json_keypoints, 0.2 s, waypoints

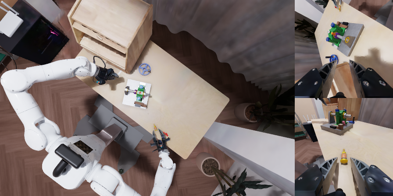R 308 -319 23, 48 72 -51, 83 -56 0, 37. L 461 154 165, 26 -58 -77, -66 48 -58, 32. Camera 429 -148 1280, 4 3 -100, 58 -81 0
{"right": {"points": [250.0, -404.9, 84.1, 284.1, -303.1, 23.4, 331.4, -334.8, 23.3]}, "left": {"points": [429.9, 223.3, 257.5, 444.1, 166.6, 149.6, 478.1, 141.5, 179.7]}}

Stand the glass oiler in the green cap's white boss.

{"right": {"points": [255.5, -397.8, 80.3, 290.5, -296.2, 20.1, 336.9, -327.4, 20.3]}, "left": {"points": [429.9, 223.3, 257.5, 444.2, 166.5, 149.7, 478.0, 141.6, 179.6]}}
